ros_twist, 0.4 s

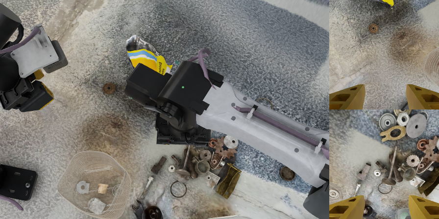R 151 -16 138, 1 -3 -100, 15 -99 3, 44. L 173 263 235, 26 -31 -91, -77 -64 0, 42. Camera -50 -17 842, 34 7 -94, 19 -98 0

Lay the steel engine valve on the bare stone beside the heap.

right_twist: {linear: {x: 0.027, y: -0.031, z: -0.108}, angular: {x: -0.02, y: 0.04, z: -0.21}}
right_gripper: {position: 0.044}
left_twist: {linear: {x: 0.000, y: 0.000, z: 0.000}, angular: {x: 0.00, y: 0.00, z: 0.00}}
left_gripper: {position: 0.042}
